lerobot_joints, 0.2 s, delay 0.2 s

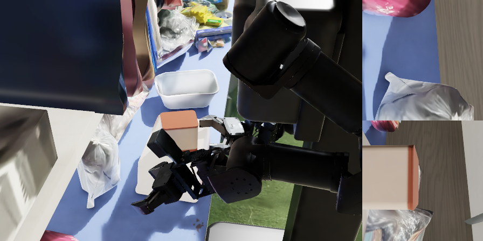R joints 43 -13 33 -81 26 -54 -34, 139 -20 132, 94 34 7, 35 -94 0, 107. L joints 58 11 3 -143 8 29 -2, 255 227 146, 81 -13 -57, -15 -99 0, 107. Camera 44 969 957, 12 -78 -61, -99 -15 0
{"right_j1.pos": 42.5, "right_j2.pos": -13.0, "right_j3.pos": 33.4, "right_j4.pos": -80.8, "right_j5.pos": 26.1, "right_j6.pos": -53.7, "right_j7.pos": -33.6, "right_grip.pos": 100, "left_j1.pos": 57.8, "left_j2.pos": 11.5, "left_j3.pos": 3.5, "left_j4.pos": -143.4, "left_j5.pos": 7.5, "left_j6.pos": 29.4, "left_j7.pos": -2.0, "left_grip.pos": 100}

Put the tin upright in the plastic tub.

{"right_j1.pos": 38.8, "right_j2.pos": -11.5, "right_j3.pos": 35.4, "right_j4.pos": -79.4, "right_j5.pos": 27.0, "right_j6.pos": -52.1, "right_j7.pos": -37.2, "right_grip.pos": 100, "left_j1.pos": 57.8, "left_j2.pos": 11.5, "left_j3.pos": 3.5, "left_j4.pos": -143.4, "left_j5.pos": 7.5, "left_j6.pos": 29.4, "left_j7.pos": -2.0, "left_grip.pos": 100}
